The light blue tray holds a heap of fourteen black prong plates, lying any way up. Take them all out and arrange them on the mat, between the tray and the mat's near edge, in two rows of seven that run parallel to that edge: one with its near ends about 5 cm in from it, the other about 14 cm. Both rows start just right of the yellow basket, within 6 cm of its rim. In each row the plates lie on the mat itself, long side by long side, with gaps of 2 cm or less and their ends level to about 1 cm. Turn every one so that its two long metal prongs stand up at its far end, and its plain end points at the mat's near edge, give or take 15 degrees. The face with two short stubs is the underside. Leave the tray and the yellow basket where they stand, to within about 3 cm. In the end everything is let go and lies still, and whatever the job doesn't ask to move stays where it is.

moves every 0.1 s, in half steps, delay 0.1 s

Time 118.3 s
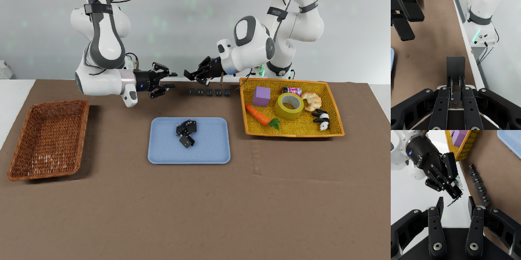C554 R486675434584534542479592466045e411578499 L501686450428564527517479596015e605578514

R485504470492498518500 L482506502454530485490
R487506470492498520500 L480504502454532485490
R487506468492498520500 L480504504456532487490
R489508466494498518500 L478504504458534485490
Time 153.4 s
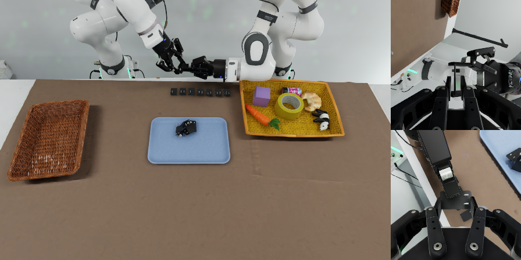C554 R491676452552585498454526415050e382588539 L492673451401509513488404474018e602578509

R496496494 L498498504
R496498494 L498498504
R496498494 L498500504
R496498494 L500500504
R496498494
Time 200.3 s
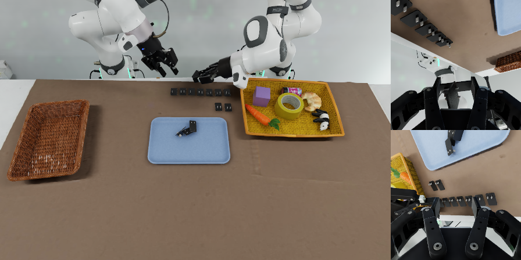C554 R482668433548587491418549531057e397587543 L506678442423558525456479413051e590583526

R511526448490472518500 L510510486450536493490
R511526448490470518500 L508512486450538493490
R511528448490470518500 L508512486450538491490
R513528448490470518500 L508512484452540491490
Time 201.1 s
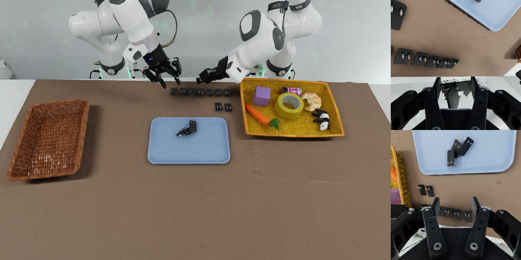C554 R484674424540591490409540505057e402582530 L511683440436574521428452449051e588585530

R513532450492470516500 L506512482456546491490
R513532450492470516500 L506512482458546491490
R513534450492470516500 L504512482458548491490
R513534450494470516500 L504512482460548489490
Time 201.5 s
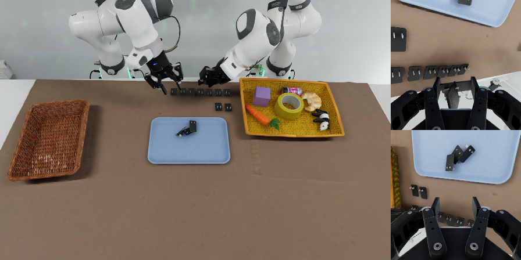C554 R484677420535593490407535492057e405580524 L514686439444581518418449475051e588585531

R515534450494470516500 L504514482462550489490
R515534450494470516500 L502512480462550489490e502494484
R515536450494470516500 L502512480464552491490
R517538450494470514500 L500512480466554491490
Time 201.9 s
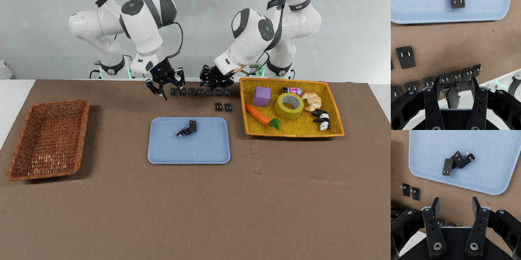C554 R485680416530595491406528479057e407578518 L516689438453587516412452503051e587586531

R517538452494470514500 L496512484468554491490
R515538452494468514500 L492514484470556491490
R515538452496468514500 L490514484472556492490
R515540452496468514500 L490514482472556492490
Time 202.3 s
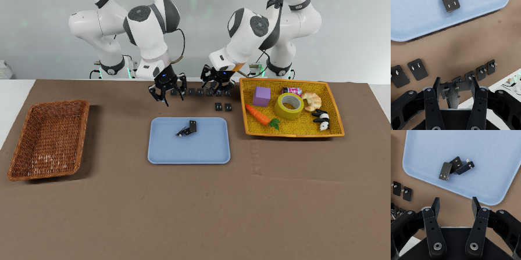C554 R486684412526596490408522467057e410578511 L519692437463592512413461530051e587586532

R517540452496470514500 L488514482474558492490
R517542454496470514500 L486516482476558492490
R517542456496468514500 L484516482480560492490
R517544456496468514500 L482516482482560492490
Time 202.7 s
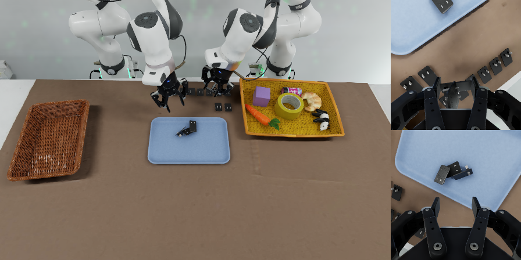C554 R487688408521597490412515455057e412578505 L521695437474596508421474556051e586586532

R517544456498468514500 L480516482484560492490
R517544456498468512500 L476516482486562492490
R517546458498468512500 L474516484488562494490e515474428
R515546460498470512500 L470516483490562494490
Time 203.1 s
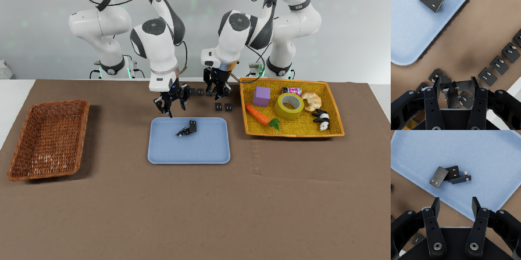C554 R488692405517598491418508443057e413578498 L524698436485599504436487576051e585586531

R515548462498470512500 L468516485492562494490
R515548464498470512500 L466516487494564494490
R515548466500472510500 L464516487496564494490
R515546470500476508500 L464516487498564494490
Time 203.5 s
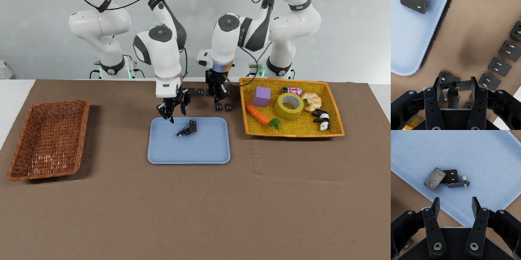C554 R489696403512599490425503434057e415579492 L525701435496600501458497591051e585585527

R514546472500480506500 L462514489498562494490
R512546474500482506500 L460514489500562494490
R510536478502486504500 L456518491502554498490
R510528480502488504500 L454520491504546502490
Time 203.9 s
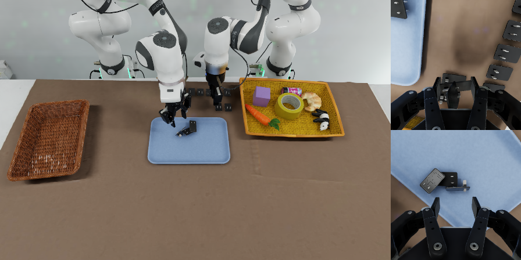C554 R489701401510599491430500429057e416580488 L526705434507600498482503598051e584585523

R510522480502490502500 L454512491504532506490
R508518480500492502500 L452502491506524510490
R506518480500492502500 L452492493506518514490e525484442
R506518482500492502500 L452488493506516514490
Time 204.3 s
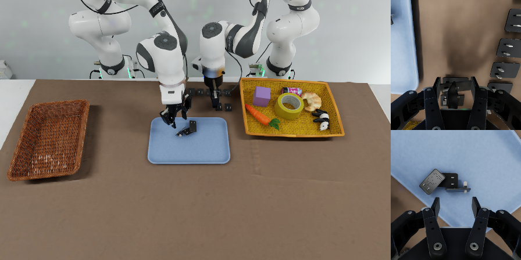C554 R490701401510599491431500428057e416580486 L527709434511599498492503600051e583584519

R508528482502494502500 L452486493504516514490
R508536486 L454486493504514514490
R508538490 L460502499506512512490
R506534494 L472518504506508510490
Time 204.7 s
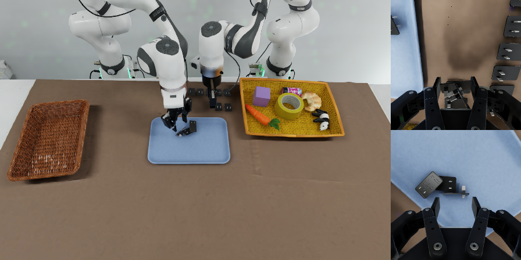C554 R490705399509599491433500426057e417581482 L523707433508600496497504600051e584583516

R504526496 L484530508506504506490
R502514498 L490526508506502504490
R502510498 L496524508506500504490
R500510498 L496522508
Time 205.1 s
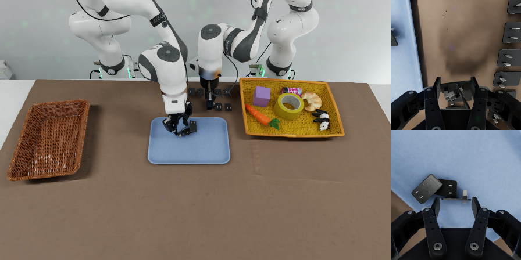C554 R491709398509599492434500425057e418583478 L521710432506600498500502600051e585583511

R500512498 L498524508
R500514498 L498528508
R500516498 L500530508
R500512498 L502524508
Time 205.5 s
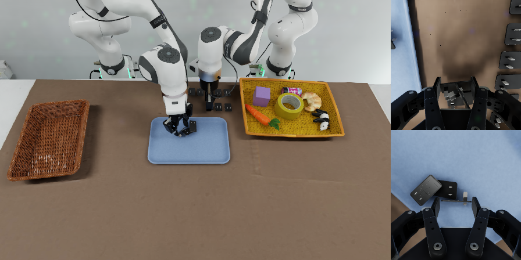C554 R491710398509599492435500424057e418583478 L521712432505600498501502600051e585582509

R500508498 L502518510
R498504498 L502512510
L502510512
L502510510
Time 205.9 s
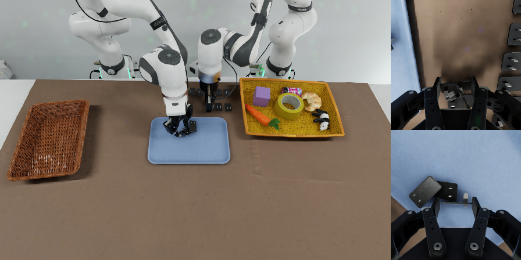C554 R491712398509599492434500425057e418583476 L521713432505600499501501600051e584583507

L502510510
L500510510
L500508508
L500504504
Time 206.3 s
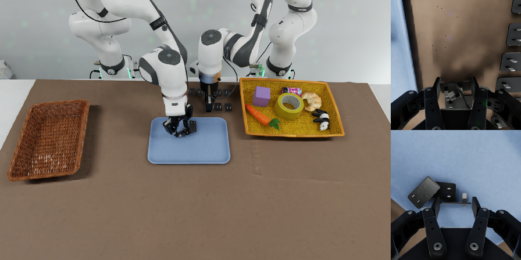C554 R491712398509599492433500426057e418583476 L521714433505600499500501600051e585583507

hold
hold
hold
hold
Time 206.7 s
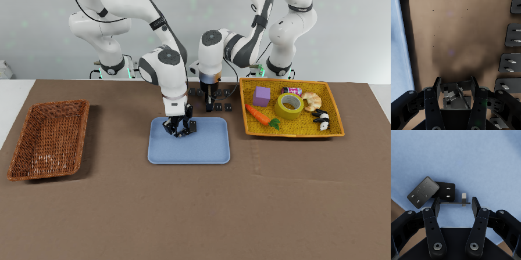C554 R491712398509599492433500426057e418583476 L521715434504600500499500600051e585582506

hold
hold
hold
hold
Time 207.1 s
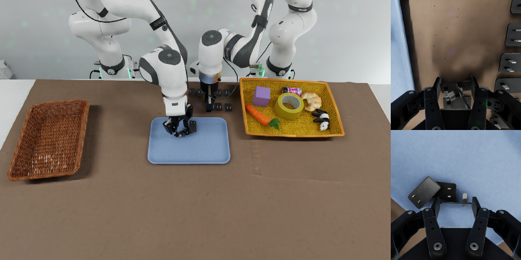C554 R491712398509599492433500426057e418583476 L521715434504600500499500600051e585582506

R500500500500500500460 L500498498498500498514
R500500502500500500460 L500498498498500498514
R500500502500500500460 L500498498498500498514
R500500500500500500460 L500498498498500498508
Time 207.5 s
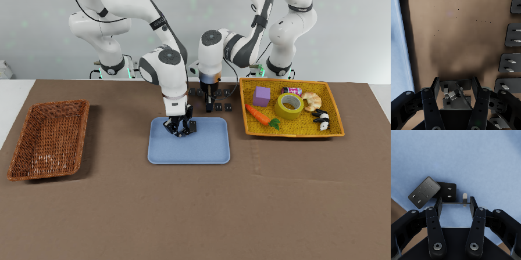C554 R491712398509599492433500426050e418583476 L521715434504600500499500600061e585582506

R498500500500500500460
R498500500500500500460
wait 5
R498488502
R498478502
R498466502 L502478498
R498456504 L502456500
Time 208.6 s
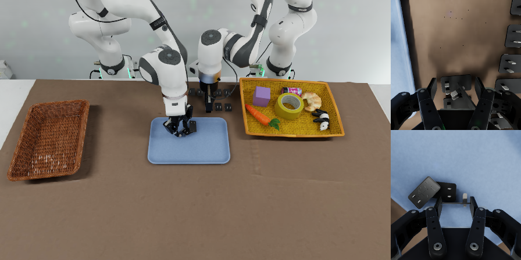C554 R491712398509599492433500426050e418583477 L520714433504600499499501600065e585582507

R496448506504498496490 L500444502502494502500
R496446512508496494490 L498442504504490506500
R494446514510492492490 L498454508508478514500
R492446514510492490490 L500468510512468522500
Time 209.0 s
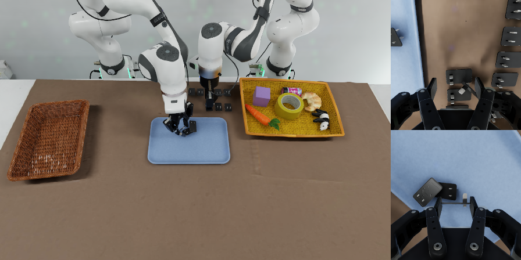C554 R492707398512599492433502426050e418582479 L520707432503600499496501600065e587582510

R492448516514490486490 L502478512514462526500
R492450522516488484490 L506486512516460526500
R494450524516486482490 L510492514520458526500
R496448526516486482490 L512494516522458526500
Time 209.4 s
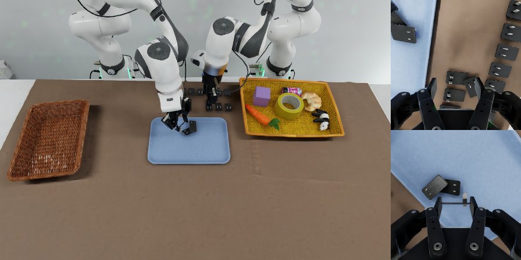C554 R492702399519598498436511424050e417581483 L518701432490599503477494597064e589581514

R497450530516486480490 L512494516524458526500
R499450534516486480490 L512496518526456524500
R501452536516484478490 L510496518528456524500
R501452536516484478490 L510496520530456523500
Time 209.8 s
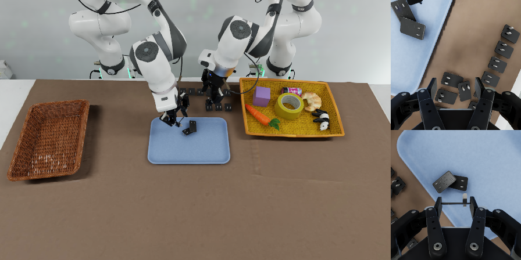C554 R492698402527596506441522422050e415580486 L517697431475596509459481589064e591581516

R503454538516484476490 L508496520532458523500
R505454538516486474490 L508496520534458523500
R507454540516486474490 L506496518536458523500
R507454540514486474490 L506496518536458523500
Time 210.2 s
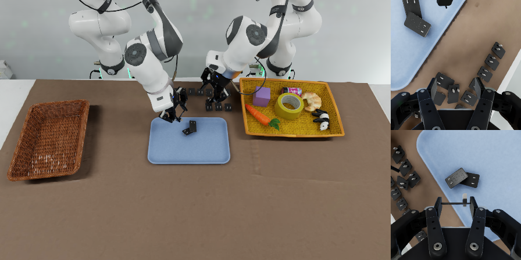C554 R492695406535593514447532421050e414580487 L517694431463592514446466577064e592581516

R507454542514486474490 L506496518538460523500
R507454544514486472490 L506498518540460523500
R507456544514486472490 L504498518542460521500
R507456544512486472490 L502498518544462521500
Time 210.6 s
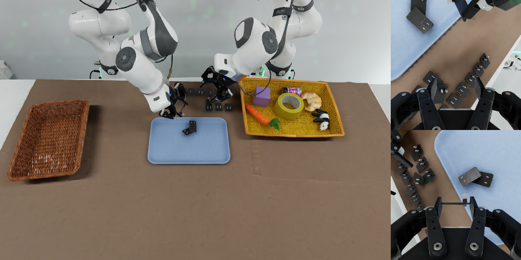C554 R493691411545586524456544422050e413579489 L516690431449583520437447557064e593580515

R507458546513486470490 L500498516546462521500
R507458548513486470490 L500500514546464523500
R505458548513488470490 L500500512548464523500
R505458548513488470490 L498502510552466523500
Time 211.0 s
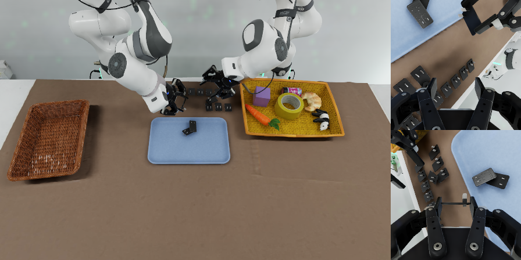C554 R495689415551580531464553423050e413579489 L515686432439576524434435537064e594580515

R505458548511488468490 L498502508554468523500e527492434
R505458548511488468490 L496504504556468523500
R505456548511490468490 L494504502558470523500
R507456548511490468490 L490506504558470523500
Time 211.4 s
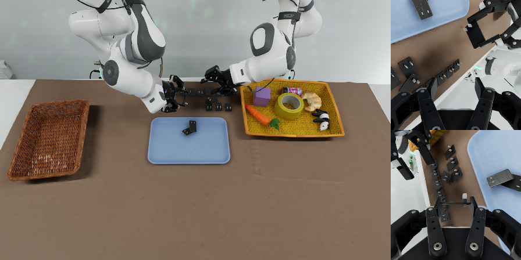C554 R495686420559570540476563426050e412579488 L515682432428563529436424509064e596579512

R507456548509490466490 L488506504560472523500
R507456548509490466490 L490504504560474523500
R507456546509492466490 L492502502560476521500
R507456544509492466490 L492502500560476521500
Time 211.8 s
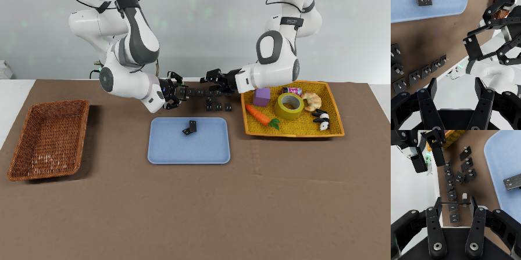C554 R496683426565560547487569429050e412579488 L513679433420550533443420483064e598579506

R507454544509492466490 L492500496562478521500
R509454542509492466490 L492500496562478521500
R509456540509494466490 L494500492562480521500
R509458536509494466490 L494500492560482521500
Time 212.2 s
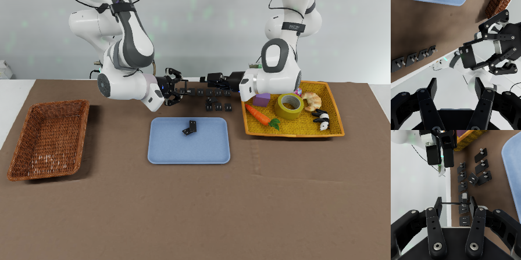C554 R497680432569550552497574433050e411579488 L512676434414536537450424458064e600579499

R508462528507496470490 L494504490550486519500
R508462524506496472490 L494502488552486519500
R510462520506498472490 L492498488556486519500
R510462520507498470490 L492496486556488519500
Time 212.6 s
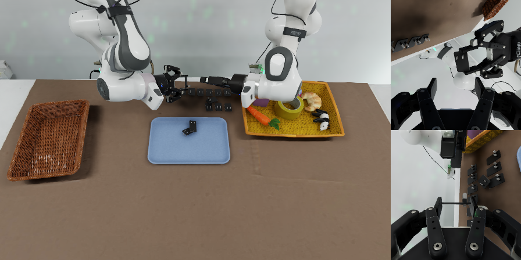C554 R497678436572541556505577436050e411579488 L512674434411523538457432440064e602579493

R510464520507498470490 L494498486552490517500
R508468514504498474490 L494506484540492515500
R508472508504500480490 L496510484528492512500
R508474502502500482490 L496514484520492510500
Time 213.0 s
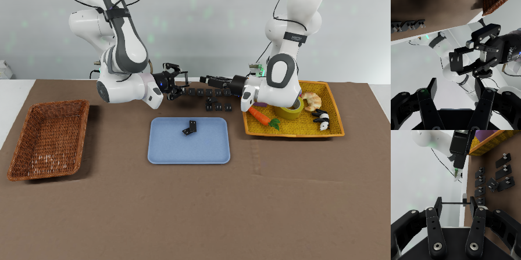C554 R497676439573535558511578438050e411579487 L511671434409513540461442429064e604580488

R508474500500500484490 L498514486516492508500
R508476500500500484490 L498514486516492508500
R508476498500500484490 L498514488514492508500
R506480498500500488490 L500514490512494506500
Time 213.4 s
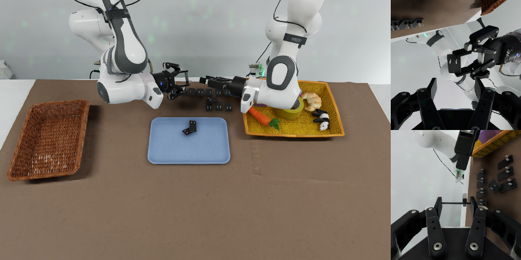C554 R498676439574533558513578439050e411579487 L511671433409511539462443427064e605580487

R504488498500500492490 L500514496510496506500
R504494500 L500510498506498504500
R504500502 L500506500
R504502502
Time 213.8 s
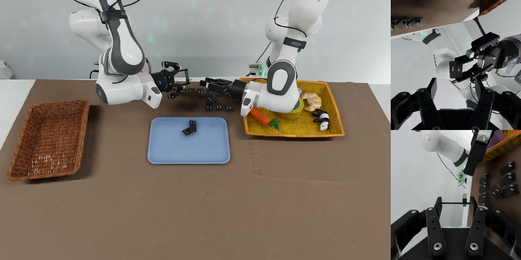C554 R498673439576529558517577439050e410579487 L511673432407506537465448422064e606582482

hold
L500496500
hold
hold
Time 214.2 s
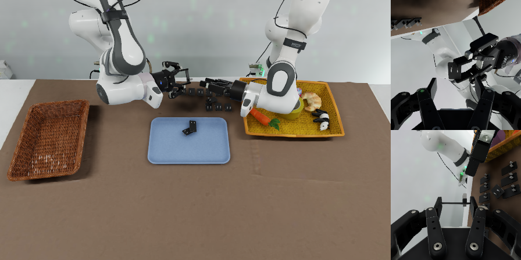C554 R498673439576529558518577439050e411579487 L511673432407505537466447422064e606582481

hold
L502498504
L502500504
L502500504
L498500508498500498477
L496502510494498500477
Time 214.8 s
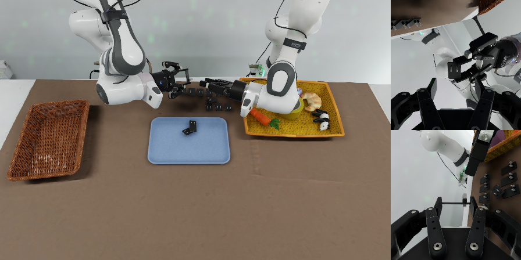C554 R498673439576529558517577439050e411579487 L511673432407505537466446423064e606582481

L484502516494498500478
L470504521492496500493
L462508525494496498500
L462512527494496496500
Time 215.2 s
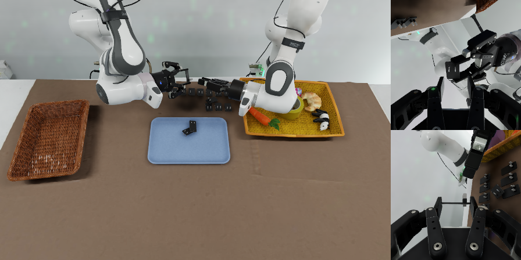C554 R498673439576529558517577439050e411579487 L508672432407503537468444424041e606582481

L472514522494498494500
L478514518496498494500
L480512514496496494500
L480512514498496496500
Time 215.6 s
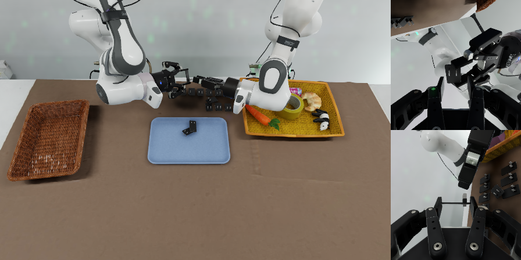C554 R498673439576529558517577439050e411579487 L504672435407504537468443425041e605582482

L480512516498498496500
L480514516498498494500
L480514516498498494500
L482514514498498494500
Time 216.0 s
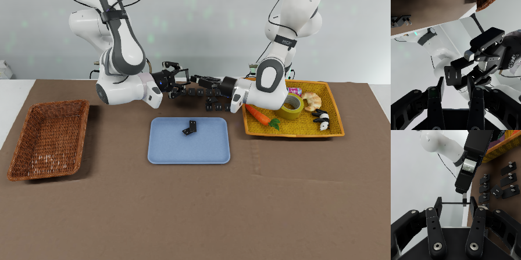C554 R498673439576529558517577439050e411579487 L501672436407504536468442425041e604582482

L486512510
L492512508
L494512506
L496512504
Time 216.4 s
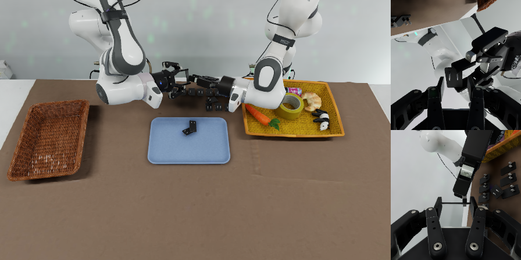C554 R498673439576529558517577439050e411579487 L500673437407504537468442425041e604582482

L496510506
L496508506
L498506506
L500504504
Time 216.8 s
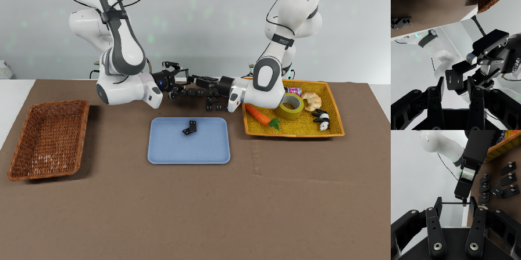C554 R498673439576529558517577439050e411579487 L499674437407506536468443425041e603582482

hold
hold
hold
L500500500500500500460
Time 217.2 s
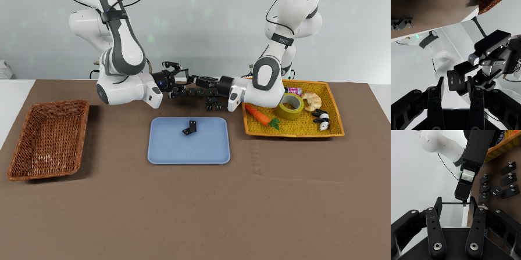C554 R498673439576529558517577439050e411579487 L499674437407506536467443425041e603582483

L500500500500500500460
L500500500500500502461
L500500500500500502477
L500500500500500500486
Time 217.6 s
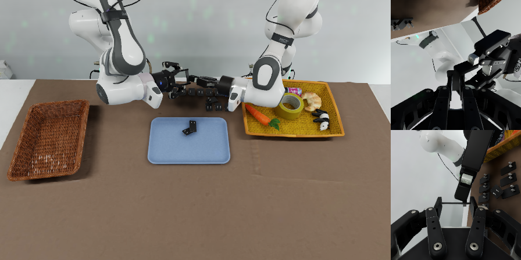C554 R498673439576529558517577439050e411579487 L499674437407507535467442425015e603581483

L500500500500500500486
L500500500500500500486
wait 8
R500500500500500500516
R500500500500500500516
R500500500500500500516
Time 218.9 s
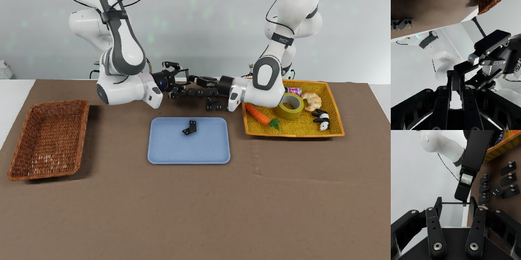C554 R498673439576529558517577439052e411579487 L499674437407507535468442425015e603581483

R500500500500500500512
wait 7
R482494488 L512500494498500498490
R464486475 L524498490496502494490
R453484467492498502500 L534500487490504486490
